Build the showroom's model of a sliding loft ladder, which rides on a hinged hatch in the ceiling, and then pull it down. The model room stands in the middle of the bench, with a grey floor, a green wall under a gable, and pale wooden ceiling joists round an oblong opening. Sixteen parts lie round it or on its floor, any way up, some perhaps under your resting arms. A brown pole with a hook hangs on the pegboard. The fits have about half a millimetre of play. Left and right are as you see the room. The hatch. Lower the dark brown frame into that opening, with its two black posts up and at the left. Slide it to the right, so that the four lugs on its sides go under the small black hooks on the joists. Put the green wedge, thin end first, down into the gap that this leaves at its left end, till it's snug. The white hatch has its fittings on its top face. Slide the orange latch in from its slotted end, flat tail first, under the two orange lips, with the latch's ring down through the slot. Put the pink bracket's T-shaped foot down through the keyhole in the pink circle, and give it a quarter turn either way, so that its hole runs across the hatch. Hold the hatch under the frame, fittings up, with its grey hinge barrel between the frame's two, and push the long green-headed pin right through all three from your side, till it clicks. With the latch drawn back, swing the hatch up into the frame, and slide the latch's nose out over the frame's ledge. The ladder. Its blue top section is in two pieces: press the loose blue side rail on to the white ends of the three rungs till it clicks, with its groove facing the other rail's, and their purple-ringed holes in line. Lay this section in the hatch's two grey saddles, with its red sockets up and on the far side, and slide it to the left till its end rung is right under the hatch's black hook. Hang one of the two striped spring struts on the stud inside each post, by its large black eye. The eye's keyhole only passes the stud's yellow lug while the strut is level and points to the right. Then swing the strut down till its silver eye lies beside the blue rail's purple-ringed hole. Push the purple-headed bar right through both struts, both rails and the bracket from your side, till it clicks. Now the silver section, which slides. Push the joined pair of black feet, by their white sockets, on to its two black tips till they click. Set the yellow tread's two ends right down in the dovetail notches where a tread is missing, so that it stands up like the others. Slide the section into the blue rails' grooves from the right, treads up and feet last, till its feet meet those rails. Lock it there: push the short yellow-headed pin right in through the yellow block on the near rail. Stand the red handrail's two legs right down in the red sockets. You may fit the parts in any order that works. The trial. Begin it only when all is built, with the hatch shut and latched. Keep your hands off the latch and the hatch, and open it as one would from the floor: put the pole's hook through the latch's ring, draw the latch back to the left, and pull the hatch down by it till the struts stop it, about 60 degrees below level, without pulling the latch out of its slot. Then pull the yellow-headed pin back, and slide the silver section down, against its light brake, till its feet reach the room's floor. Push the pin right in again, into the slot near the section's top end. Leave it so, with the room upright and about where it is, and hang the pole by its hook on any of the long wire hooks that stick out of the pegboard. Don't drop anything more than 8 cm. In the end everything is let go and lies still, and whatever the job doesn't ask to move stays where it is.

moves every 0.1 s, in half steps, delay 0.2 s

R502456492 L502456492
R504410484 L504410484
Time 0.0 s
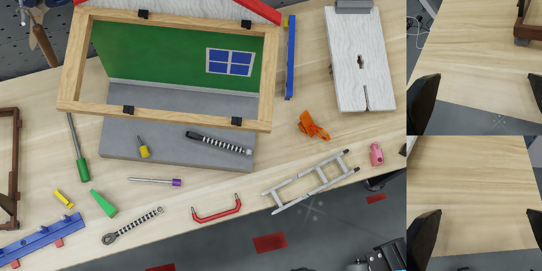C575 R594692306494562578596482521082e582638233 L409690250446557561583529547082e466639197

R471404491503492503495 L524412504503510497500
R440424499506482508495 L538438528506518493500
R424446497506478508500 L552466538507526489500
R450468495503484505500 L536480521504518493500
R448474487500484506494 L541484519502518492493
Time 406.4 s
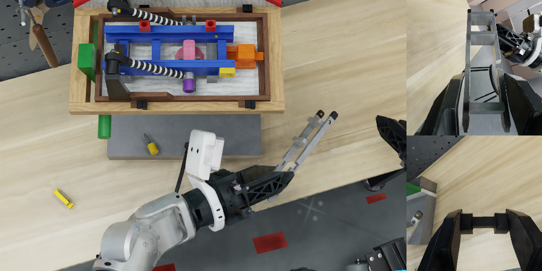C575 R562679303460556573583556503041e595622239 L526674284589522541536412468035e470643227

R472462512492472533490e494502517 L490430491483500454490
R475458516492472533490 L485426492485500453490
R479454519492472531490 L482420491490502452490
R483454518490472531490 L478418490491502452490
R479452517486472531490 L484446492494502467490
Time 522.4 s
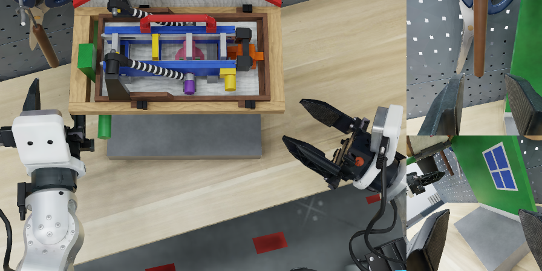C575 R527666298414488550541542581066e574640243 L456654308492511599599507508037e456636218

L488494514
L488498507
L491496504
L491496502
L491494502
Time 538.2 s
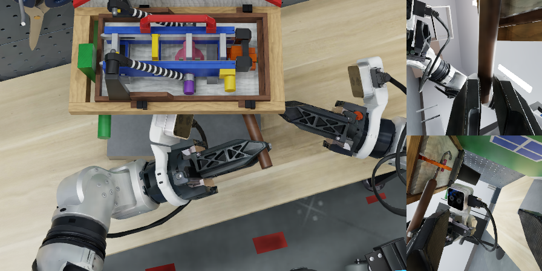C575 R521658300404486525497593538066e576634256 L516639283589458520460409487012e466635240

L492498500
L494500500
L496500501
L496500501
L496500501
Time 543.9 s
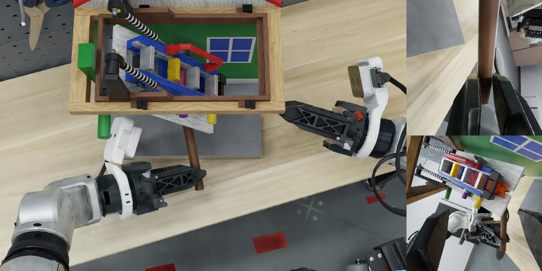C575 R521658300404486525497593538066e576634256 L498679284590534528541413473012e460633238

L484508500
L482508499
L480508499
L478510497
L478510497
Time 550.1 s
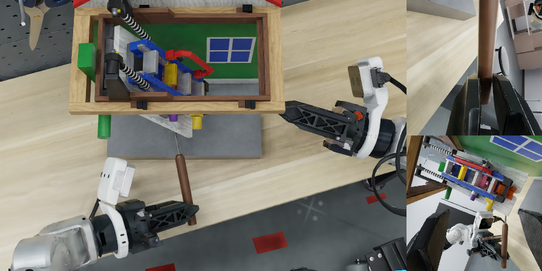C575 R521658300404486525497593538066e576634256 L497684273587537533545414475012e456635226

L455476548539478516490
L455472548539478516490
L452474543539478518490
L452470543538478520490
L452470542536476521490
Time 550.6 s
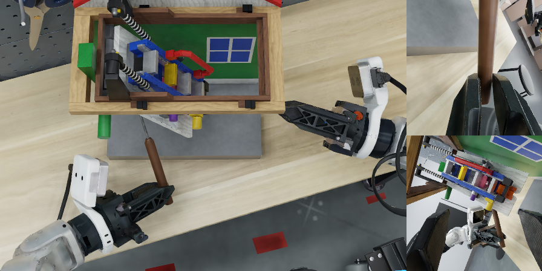C575 R521658300404486525497593538066e576634256 L487680282575534556560429463012e454634220

L450468541535476523490
L451466539535476523490
L451464537533474523490
L452464533533474525490
L455462532533474525490
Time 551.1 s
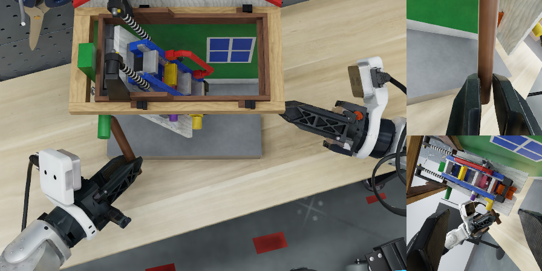C575 R521658300404486525497593538066e576634256 L476674291557528577577450461012e454635217

L457462530531474524490
L460460529529472524490
L460458527529472526490
L463458526529472526490
L463456524529472526490
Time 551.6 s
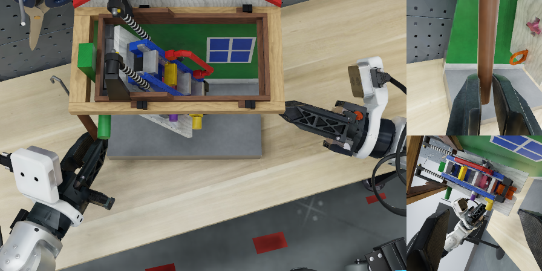C575 R521658300404486525497593538066e576634256 L465667297534519592592473471012e455636214

L465454522526470527490
L465452522526470527490
L469448523526472527490
L469448523526472529490
L466446527523470531490
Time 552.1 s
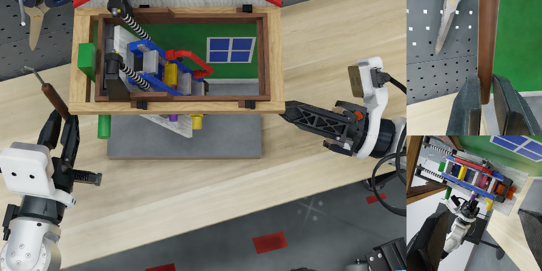C575 R521658300404486525497593538066e576634256 L458659302512507599599494488012e456637215

L466444527521470530490
L483460525513482520490
L501478519505492512490
L511492515
L513496514
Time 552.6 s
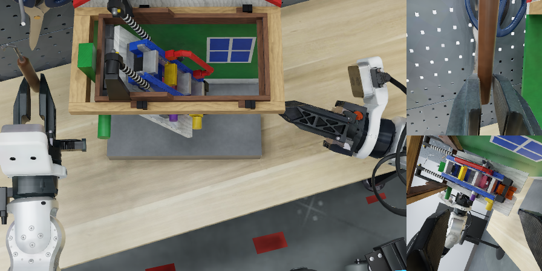C575 R521658300404486525497593538066e576634256 L451648308493492599599513508012e457637219

L519492515
L519494515
L517494513
L515496508
L511498505
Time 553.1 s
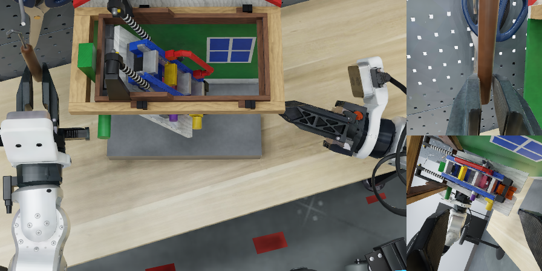C575 R521658300404486525497593538066e576634256 L452647311492493599599514509012e457637220

L512496503
L510496502
L510496502
L510496502
L508496502
L506498501
hold
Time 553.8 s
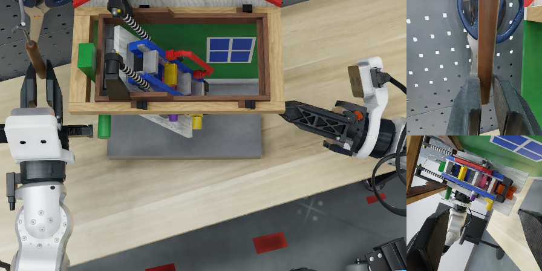C575 R521658300404486525497593538066e576634256 L453647311492493599599515509012e458637221

hold
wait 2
L501500511498504501490
L505498522498508501490
L501502527494506499490
L494510523491500496490
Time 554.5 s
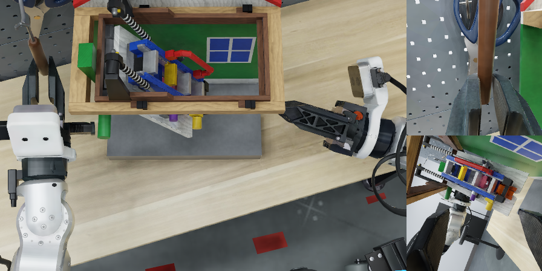C575 R521658300404486525497593538066e576634256 L455645313495492600599516506012e458637222

L493512519491498496490
L493516513491498494490
L494520507492500492490
L495520505492500490490
L491516504496498493490
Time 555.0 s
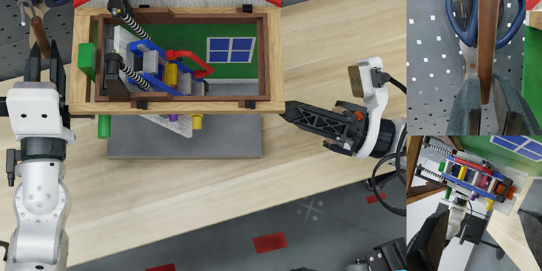C575 R521658300404486525497593538066e576634256 L454647317496497600599514505012e458637226

L487512501
L488506499
L492500500
L494498500
L494498500
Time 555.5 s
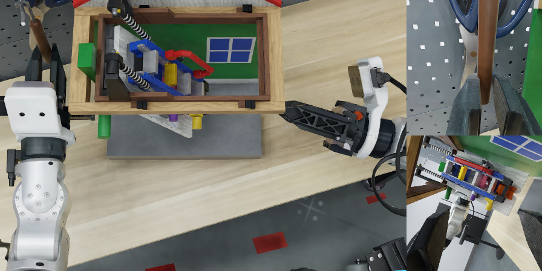C575 R521658300404486525497593538066e576634256 L454650317495500600599511505012e459637227

L494498499
L494498499
hold
hold
hold
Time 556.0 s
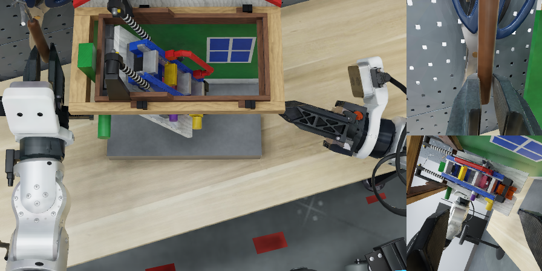C575 R521658300404486525497593538066e576634256 L453650317495499600599510505012e459637227

L500506498498502500490
L502512499497502497490
L502514499
L505516497497502495490
L507518496498502493490
L507514498498502493490
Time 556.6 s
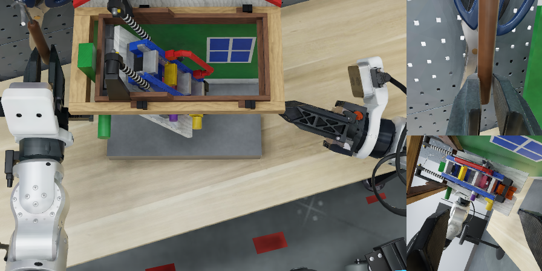C575 R521658300404486525497593538066e576634256 L453651317496501600600509504012e459637227

L504510499
L502506499
L502504499
hold
hold
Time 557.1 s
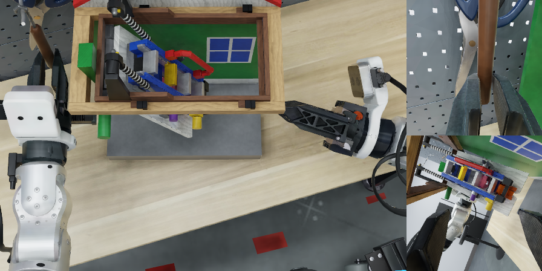C575 R521658300404486525497593538066e576634256 L454653317497502600600506503012e460637227

hold
L502502500500500500519
L502502500500500500519
L500502500500500500514
hold
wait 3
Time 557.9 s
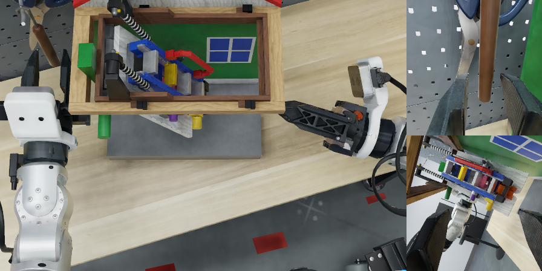C575 R521658300404486525497593538066e576633256 L454653317497502600600506503029e459638226

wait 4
R500504500513500491500 L503498482
R500508500525500482500 L503498464
R498510500535498476500 L504494452
R498512500537496474500 L502490453
R500512498537496474500 L502490453
R500512498540496473500 L502490453
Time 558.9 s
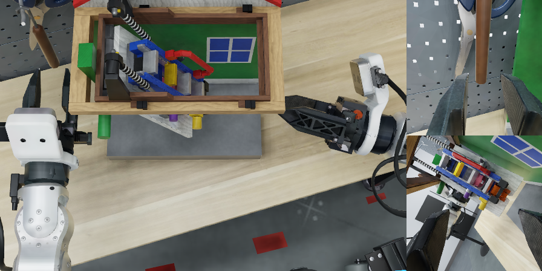C575 R521659300403493523507584553066e577633256 L455654309497503600600506502029e458638220

R499508498539496475500 L509494465498504485500
R499508498539496475500 L517500475493510471500
R499508498541496477500 L524506479489510462500
R499506498541494477500 L529508474488510460500
R497504497541494477500 L536506472486510459500
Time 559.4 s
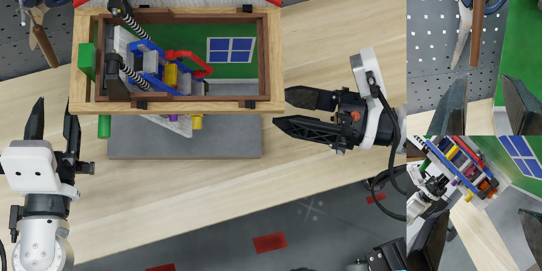C575 R521661301402506520519563575066e579632255 L457655301501506600600492499029e456637211

R497504495541496477500 L540506473486510459500
R495502495543496478500 L546508474486510457500
R495500495543496478500 L550512475486510457500
R493500494542494480494 L552514476486512459500
R493500494542494480494 L553516476486512459500
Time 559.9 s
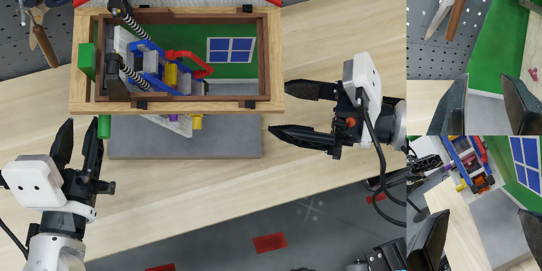C575 R521661301403516520525533591066e581631254 L466657295511515598592462495029e456636206

R493500494542496480491 L557518477486514457500
R494498492544498480494 L559520480487516455500
R490498491544498482491 L556518481489516456500
R490496491544498482494 L556516483489516456500
R492498492542500482490 L551518484488516458500
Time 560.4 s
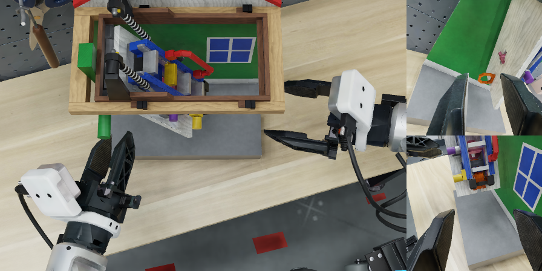C575 R519661300406524524525499597053e584629253 L477659292525517595575435491029e458637204

R492498492542500480493 L551518486486516457500
R491500494542502480489 L548514490488514458500
R493500494542502480492 L548512491487514455500
R495504495542502480489 L545512495487514455500
R497504497541502477492 L544512497484514457500
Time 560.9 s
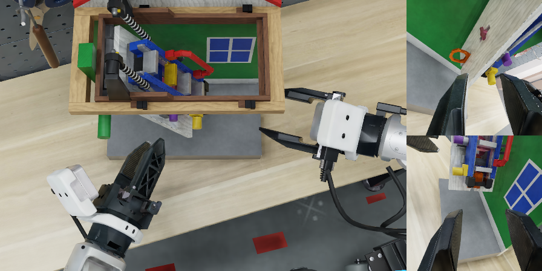C575 R518661299410529534523465591037e586628252 L487661290539513591550414490029e460638206

R497504497541502477489 L541514502479514460500
R497504497541500477493 L542516506475516461500
R495502497541498477493 L529514501482512475500
R492502498541496475500 L516512496489506487500
R490502498541494475500 L508508492493504496500e516510494
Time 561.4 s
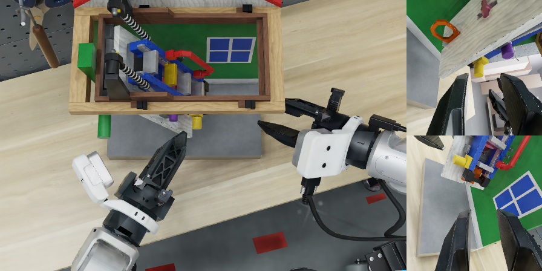C575 R517662299415531543517439577023e587628251 L494662292550510586526404496029e461640210

R488502497541492477500 L506506493e518510492
R486498498541490477500 L503506495
R482498497541490477500 L499506496
R480496499542490480500 L503504495
R477496500542490480500 L503504495
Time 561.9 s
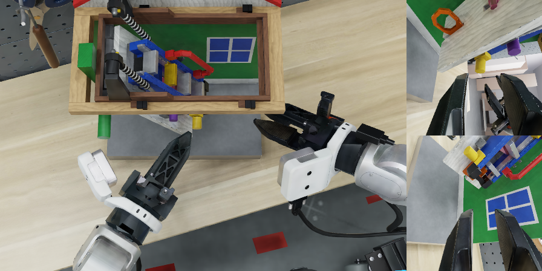C575 R515662299419533548498416554020e586628252 L495663292552512585523403499029e463641210

R477496502542490480500 L503502497
R475496502542490480500 Le517508496
R472494505542492480500 Le519510497
R471494507540494481500
R478494505528496487500
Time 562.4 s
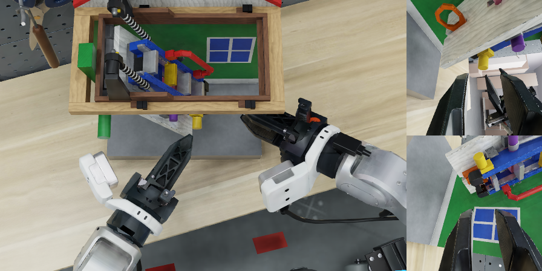C575 R510662300420530552481405525020e583630254 L496663292552512584522402500029e464642210

R484496506521498489500
R486496507518500492500
R484494506518500492500
R486494507518500492500
R484492506518500494500
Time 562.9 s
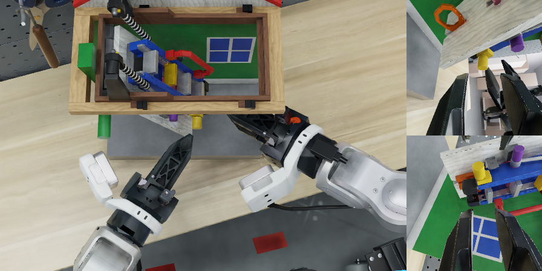C575 R505661301422528555472404509020e579631255 L495663292552512584523403500029e466643210

R486492505516498496500
R491494504509498496500 Le511506499
R496496501 Le511506499
R498496500
R498496500
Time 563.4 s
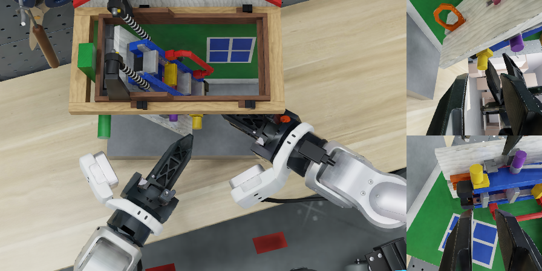C575 R503660302422527557469405502020e578632256 L496663292552512584522402500029e466643209

R498496500
R496496499
hold
hold
hold
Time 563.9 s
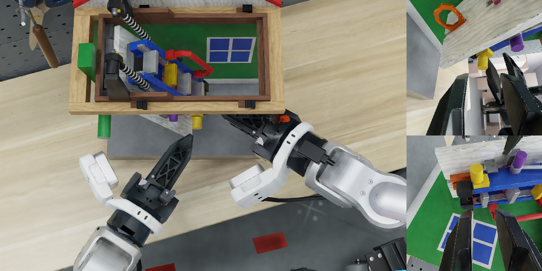C575 R503660302422526557469405501020e577632256 L495663292552512584523403500029e467643210

hold
R492500506501502494500 L506502510
R484502513503502488500 L510502517502500499500
R482504514502500484500 L511506521
R486510513500500484500 L512508518
R491512512500502485500 L511506515
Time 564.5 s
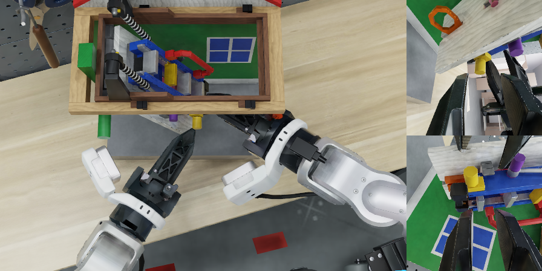C575 R500660304423529557464407499020e575632258 L497663294552511585522402499029e468644211

R491512512501502488500 L511506513
R493512513501502488500 L509506513
R493512513499500487500 L511506513
R493510511499500489500 L508506510
R497506505500500494500 L505504505
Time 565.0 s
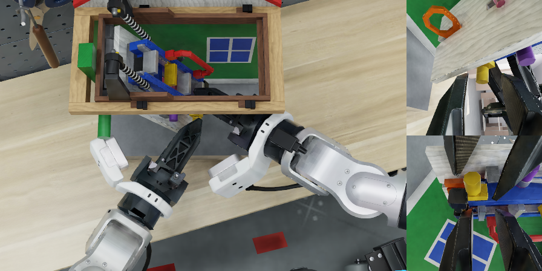C575 R498661306426536558456410499020e572632261 L499664297552511585522402499029e469644214

R500506502 L501504502
hold
hold
hold
hold
hold
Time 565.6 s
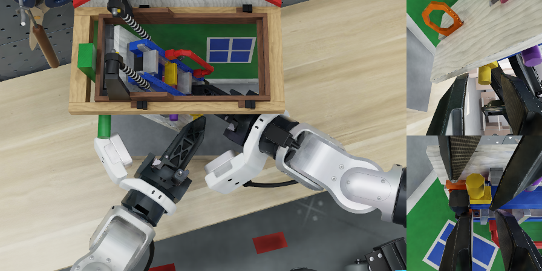C575 R497662307427538558454411500020e571632262 L499664298553511584522402499029e470645215

hold
hold
L500500502
hold
hold
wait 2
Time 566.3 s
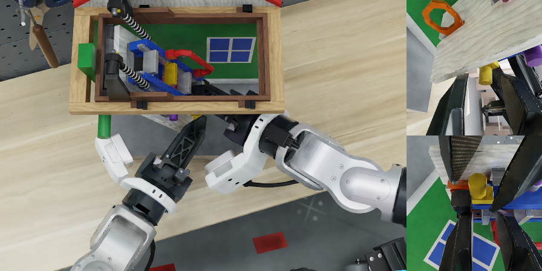C575 R497662307427538558453411500020e571632262 L499664298553511584522402499029e470645216

hold
hold
hold
R500498500
R502498500
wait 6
R500500500500502500480 L500498500500500500471
R500500500500502500480 L500498500500500500471
R502500500500502500493 L502498499500502498485
R502502500500500500495 L503500497498502500490
R502502500500500500495 L503500497498502500490
R502502500500500500495 L502500499498502500490
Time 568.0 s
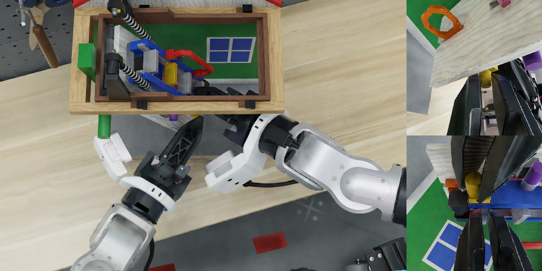C575 R497662307427537558454411499006e571632262 L499664298552511585522403499011e470645216

hold
hold
hold
hold
hold
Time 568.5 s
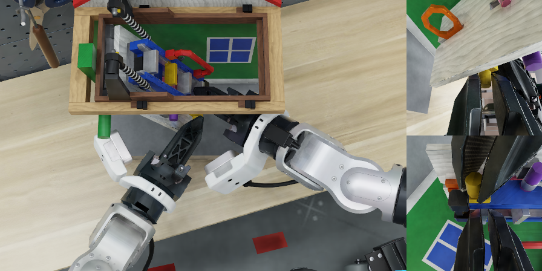C575 R497662307427537558454411499006e571632262 L499664298552511584522402500011e470645216

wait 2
L500500494
L501502488
L501500488
L502500486
L500502484
L501502488
L500502492
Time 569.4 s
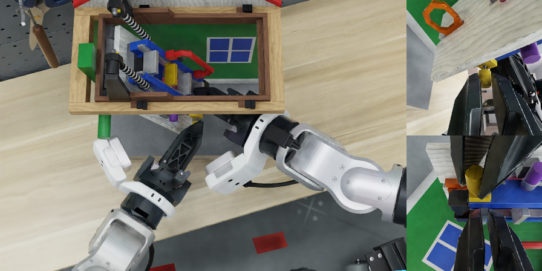C575 R497662307427537557454411499006e571632262 L499664296552512585522402500011e469644214

L501502496
L501500496
hold
hold
hold
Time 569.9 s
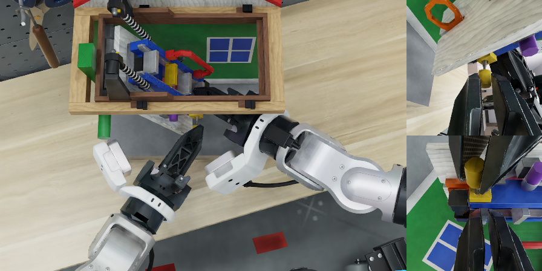C575 R497662307427537557454411499006e571632262 L499664295552511584522402500011e469644213

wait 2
R506510500497502495495
R513520499496504493495
R517526498496504493495
R519532497495502495495
R521536497497502495495
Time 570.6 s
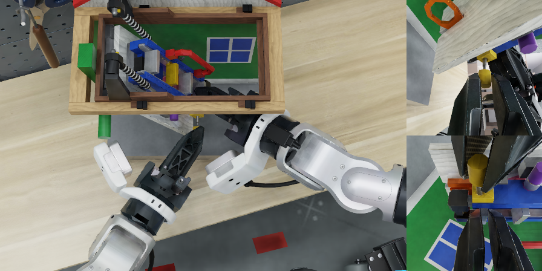C575 R498663307428538558453412500006e571632261 L499664295553511584522402499011e469644213

R521538497
R519538497
R519538497
R519538497
R519538497
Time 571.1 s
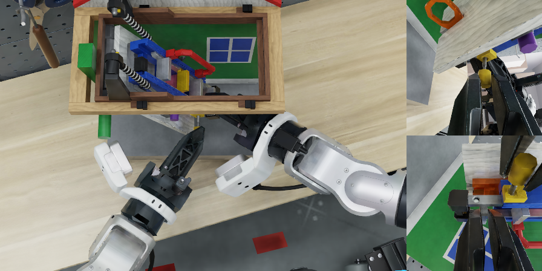C575 R501668307429539558452412500006e572633260 L499664295553511584522402499011e469644213

R520540495
R522538495
R520538495
R520540495
R522540495
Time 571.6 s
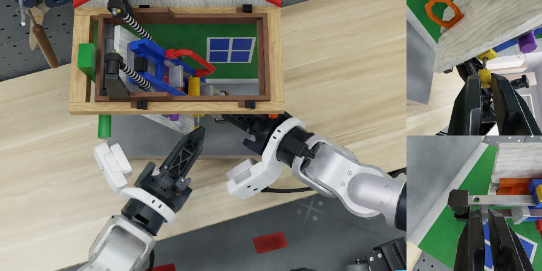C575 R505674307429539558452412500006e572634259 L499664295553511584522402499011e469644213

R522540493
R522540493
R520538493
R516532494
R516528494
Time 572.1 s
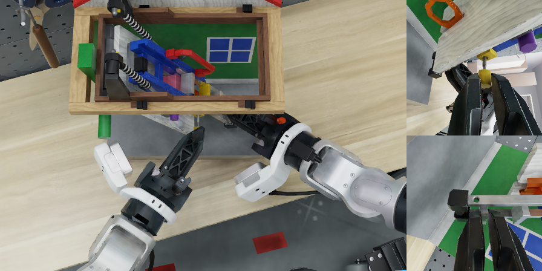C575 R507679307429539559452412500006e571635258 L499664295553511584522402499011e469644213

R514526493
R514528493
R514526493
R512520493
R508516492
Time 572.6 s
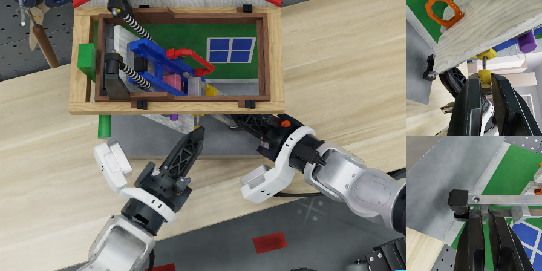C575 R510683307429539559452412500006e570636257 L499664295553511584522402499011e469644213

R501510494498498501495
R497508495499498504495
R497506495
R497504497
R499504496
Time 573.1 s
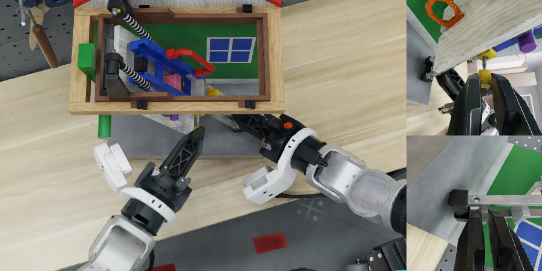C575 R510684307429539559453412500006e569636257 L499664295553511584522402499011e469644213

R499504496
R497502495
R499502496
R499502496
R499502496
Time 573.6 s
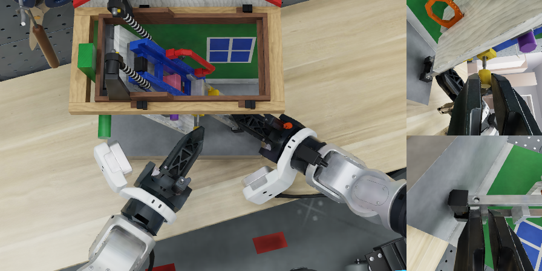C575 R510684307428538558453412500006e569636257 L499664295553511584522402499011e469644213

hold
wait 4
L499500506
L499498512
L498498516
L499498518
